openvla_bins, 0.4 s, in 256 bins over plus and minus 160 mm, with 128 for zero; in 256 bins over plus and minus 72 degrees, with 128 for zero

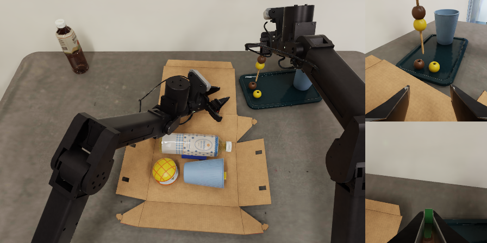R 246 -235 778, -9 -35 93, 99 -11 5, 8. L 119 -82 808, 82 -29 50, 54 69 -49, 43. Camera 718, -1 -57 -82

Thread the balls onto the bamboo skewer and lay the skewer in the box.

128 132 133 128 129 129 0 128 127 127 128 128 128 126
